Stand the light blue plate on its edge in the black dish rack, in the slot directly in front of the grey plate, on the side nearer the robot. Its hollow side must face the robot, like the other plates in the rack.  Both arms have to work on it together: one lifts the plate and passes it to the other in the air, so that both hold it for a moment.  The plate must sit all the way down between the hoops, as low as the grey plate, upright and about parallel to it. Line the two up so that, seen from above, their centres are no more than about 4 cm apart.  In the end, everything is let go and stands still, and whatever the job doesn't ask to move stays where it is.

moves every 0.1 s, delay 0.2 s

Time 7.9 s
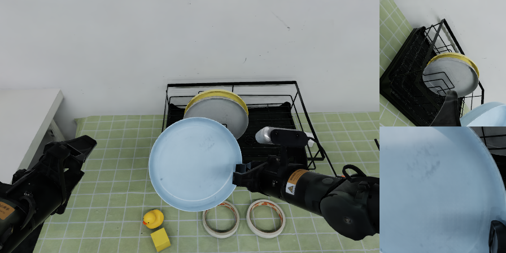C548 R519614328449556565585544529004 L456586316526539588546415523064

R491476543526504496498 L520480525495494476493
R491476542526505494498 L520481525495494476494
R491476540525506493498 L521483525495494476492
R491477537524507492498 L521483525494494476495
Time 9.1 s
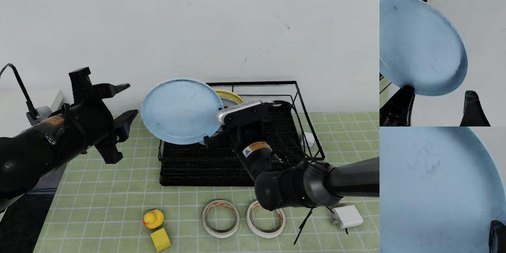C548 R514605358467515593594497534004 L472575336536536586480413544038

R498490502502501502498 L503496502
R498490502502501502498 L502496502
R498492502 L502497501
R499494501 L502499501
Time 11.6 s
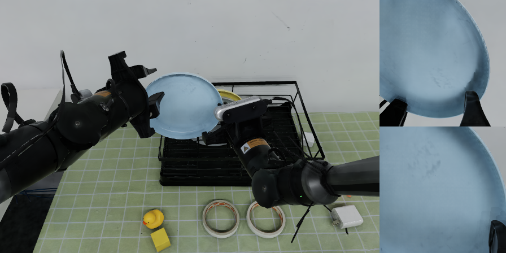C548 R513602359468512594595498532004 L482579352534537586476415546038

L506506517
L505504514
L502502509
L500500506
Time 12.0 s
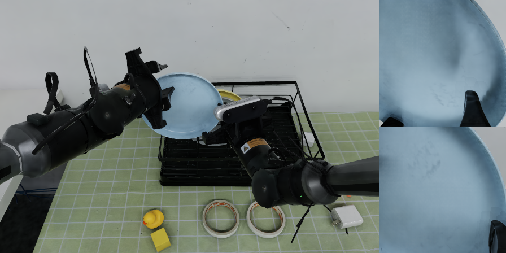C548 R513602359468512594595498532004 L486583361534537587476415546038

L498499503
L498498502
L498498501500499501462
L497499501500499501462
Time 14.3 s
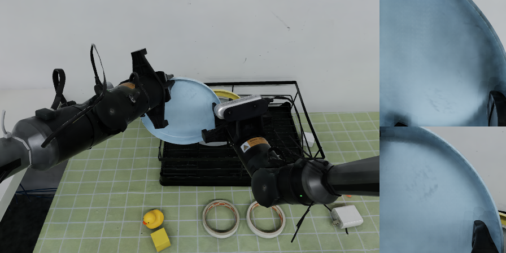C548 R513600360468510594595500532029 L487586362535540585480415548004

R500506499 L497493504503497497497
R500506499 L498494503502497497497
R503505489 L499497501
R507504479 L499498501
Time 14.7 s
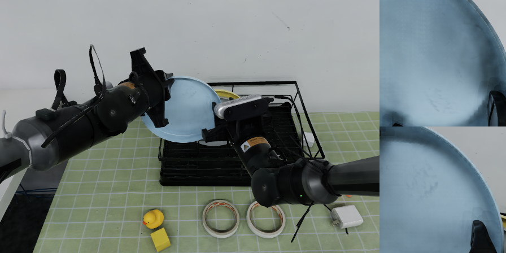C548 R513600360468510594595500532030 L487585362534538586478414546004

R520500469498498500500
R532494464499496502500
R542494461498495504500
R546496461497493505500
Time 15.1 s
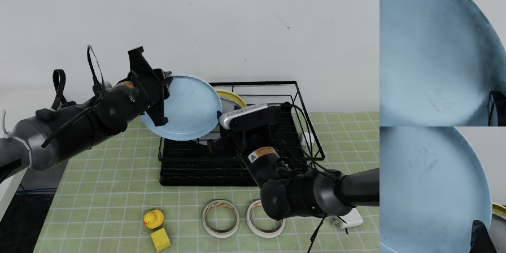C548 R517601352467512593594498534030 L486584363533537587476414546004

R543500460495493505500
R538504460494493505500
R528506464495494504500
R522508468495495503500
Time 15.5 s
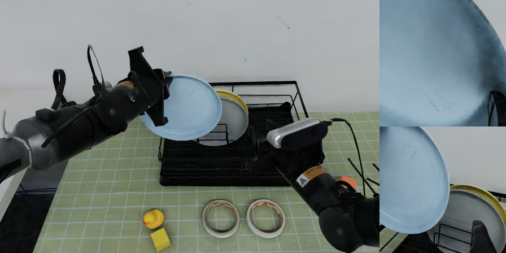C548 R530600341461514591592502539030 L486584363533537587477414545004

R513505480497497502500
R507502490
R503500497
R503500499
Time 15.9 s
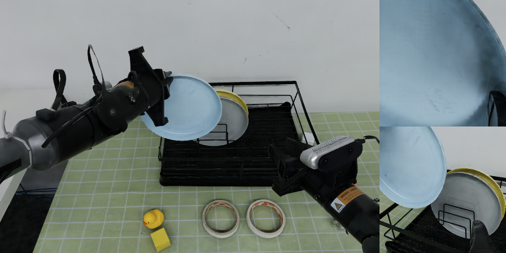C548 R538601330455517587589508545030 L486584363533537587477414545004

R502501499
R502500499
hold
hold
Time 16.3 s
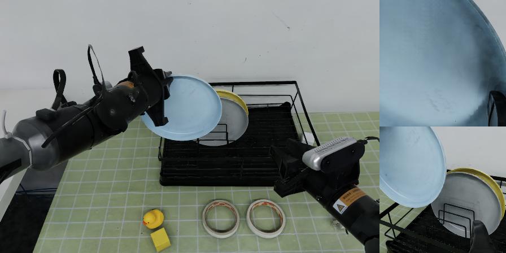C548 R538601330454517587589508545030 L486584363533537587477414546004

hold
hold
L516502507502501500497
L532504514505501500497
L542508517506501500497
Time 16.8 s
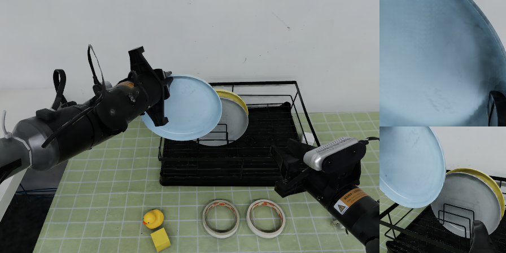C548 R538601330455517587589508545030 L487584363533537587477414545004

L543510517507500500497
L534510515506499500497
L526509514505499500497
L516508515504499500497
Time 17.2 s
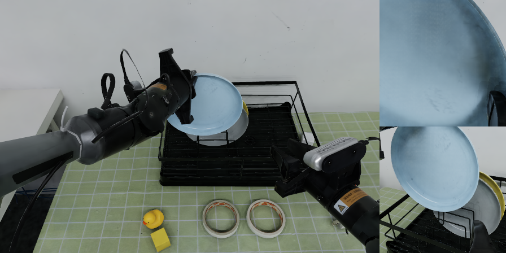C548 R538601330455517587589508545030 L500588368535532588477412541004

L510508515503499500497
L504507515
L502506514
L500503509
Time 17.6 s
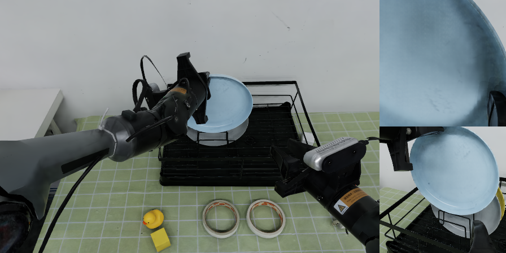C548 R538601330455517587589508545030 L506592372534530589478410538004

L498500506
L497497504
L496496504
L496496504
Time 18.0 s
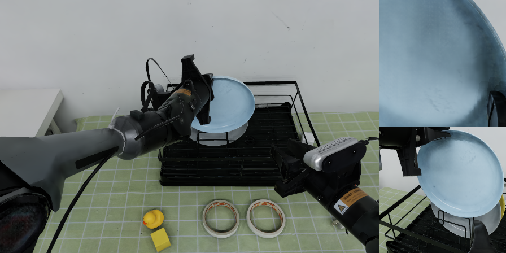C548 R538601330455517587589508545030 L508594374535530589478410538004

L496497503
L496497503
L497498502
hold
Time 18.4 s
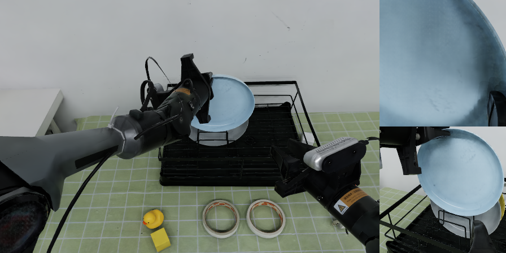C548 R538601330455517587589508545030 L508594374535529589478410538004

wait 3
L501500500
L501500501
L501503501
L501507500
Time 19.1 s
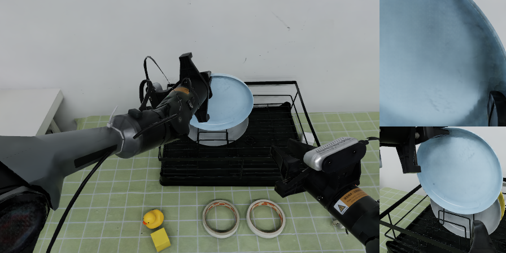C548 R538601330455517587589508545030 L507593375534529590477410537004

L500510498
L500511495
L500512494
L501513494
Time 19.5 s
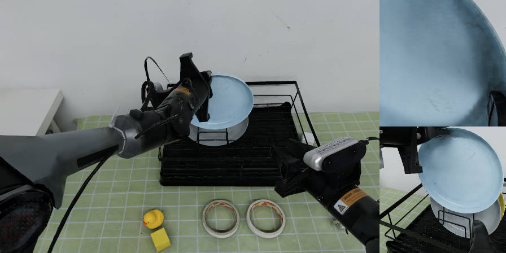C548 R538601330455517587589508545030 L507594375534527590477410536004

L501513495
L501515496
L501519497
L501523497
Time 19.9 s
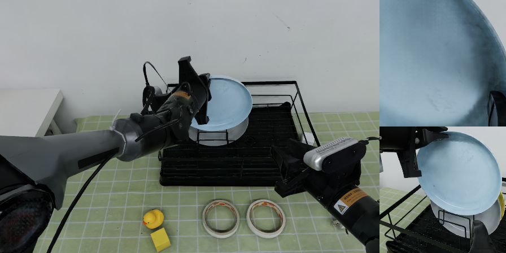C548 R538601330455517587589508545030 L506595375533527590476410536004

L501528497
L501531497
L501535497
L501536497
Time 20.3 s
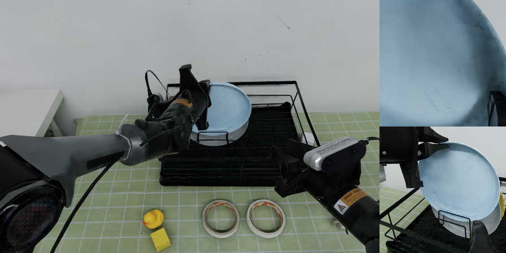C548 R538601330455517587589508545030 L506600375533527590477410536004

L501534498
L501531498
L501527499
L501524499
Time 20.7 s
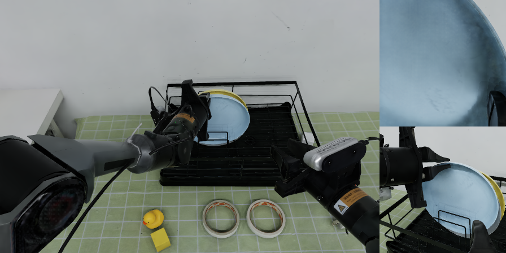C548 R538601330455517587589508545030 L507611375533528590477410536004

L500517500497500500497
L500511501496500500497
L501507502496501500497
L501506504495501500497
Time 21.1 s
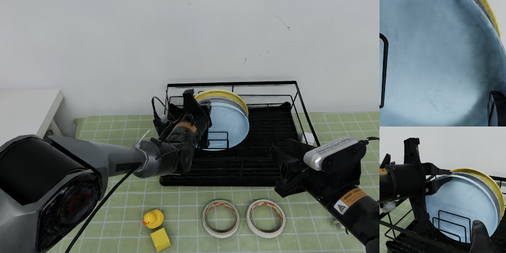C548 R538601330455517587589508545030 L507617375534529590477410537004

L500506503496500501497
L500506501497500501497
L499505500
L499504499
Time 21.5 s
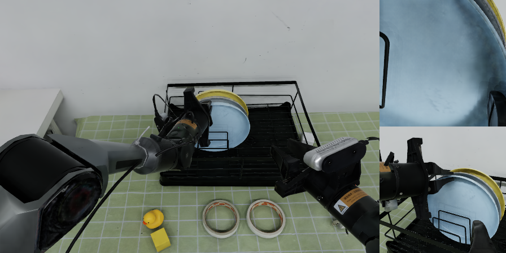C548 R538601330455517587589508545030 L508618376534531589477411540004

L498504499
L498504500
L499504499
L499503499
L500502499
hold
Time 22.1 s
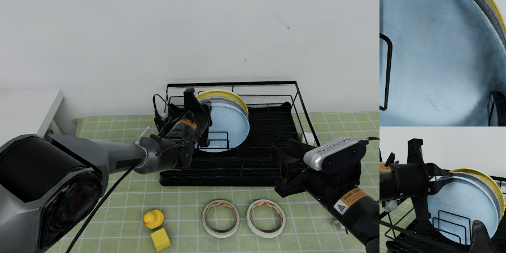C548 R538601330455517587589508545030 L507618377534532588477412541004

hold
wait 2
L500501500500500500521
L500500500500500500521
L500501500500500500514
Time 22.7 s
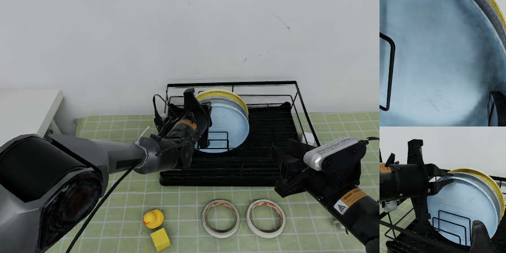C548 R538601330455517587589508545030 L507619376534532588477412541007

hold
hold
hold
L497498492
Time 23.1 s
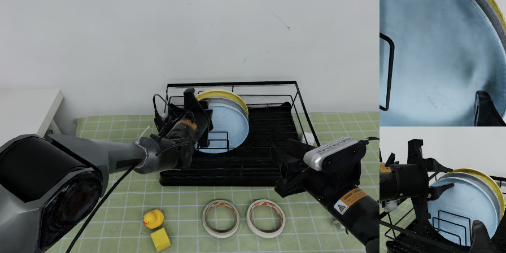C548 R538601330455517587589508545030 L507618376534532588477412541023

L494495484
L491487473499500500517
L489480467499500500516
L490475465500500499508
L491474466
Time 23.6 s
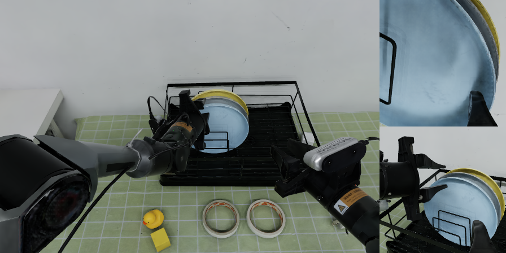C548 R538601330455517587589508545030 L504616372533533589477412541035

L492478470
L493482473
L496491482
L499499488
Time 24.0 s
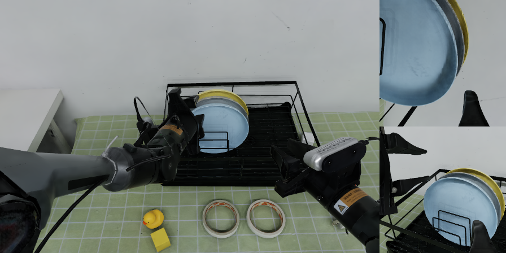C548 R538601330455517587589508545030 L501606363533531589475412540040

L501505493498502502500
L502506493498502502500
L502506494498502502500
L503506494498502502500
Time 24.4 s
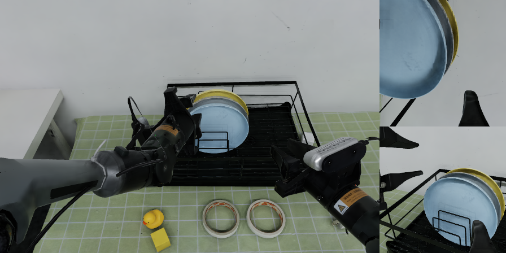C548 R538601330455517587589508545030 L499603361533530590475411539040

L503505495498502501500
L502503496
L501501498
hold
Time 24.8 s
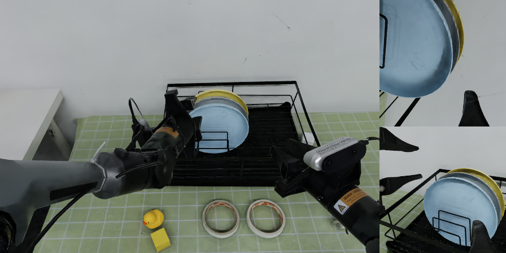C548 R538601330455517587589508545030 L500605360533532589476412540040

hold
hold
hold
hold
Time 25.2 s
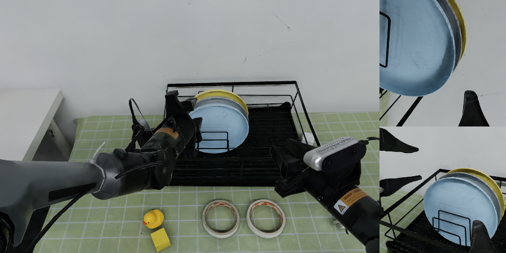C548 R538601330455517587589508545030 L500605359534532588477412541040

hold
hold
hold
hold
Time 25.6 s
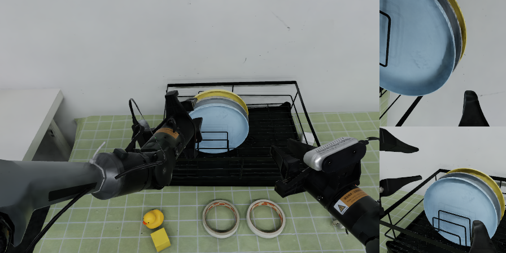C548 R538601330455517587589508545030 L500605359534532588477412541040

hold
hold
hold
hold
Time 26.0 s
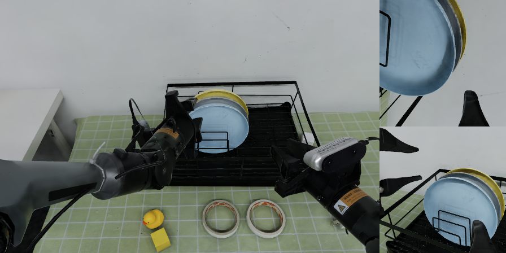C548 R538601330455517587589508545030 L500605359534532588476412541040

done
